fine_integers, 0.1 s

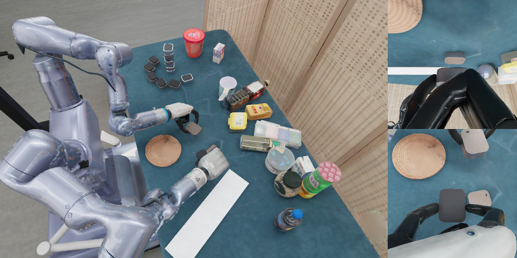R 408 -165 115, -12 59 -79, 96 29 7, 39, tips 9 94 120, -3 127 144, -13 80 91, -31 83 85, -46 81 73. L 405 -16 103, 37 -58 -73, 84 54 0, 46, tips 13 93 120, 31 132 139, 33 73 86, 42 80 64, 57 79 56. Camera 252 -503 907, 17 50 -85, 95 -32 0
40836,-16526,11539,-15255,-20994,-5902,3887,851,9398,11969,-267,12684,14370,-1327,8016,9136,-3091,8320,8490,-4557,8146,7335,40464,-1622,10300,11771,21379,-4607,4625,1278,9284,11994,3061,13203,13865,3258,7258,8612,4217,8012,6432,5750,7942,5638

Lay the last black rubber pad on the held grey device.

42549,-13866,12266,-13600,-21957,-4702,2279,850,9395,11974,-268,12676,14368,-1327,8016,9135,-3092,8320,8494,-4557,8146,7334,40465,-1600,10289,11773,21370,-4606,2644,1302,9219,12078,3061,13144,13857,3258,7258,8612,4216,8012,6430,5752,7941,5642
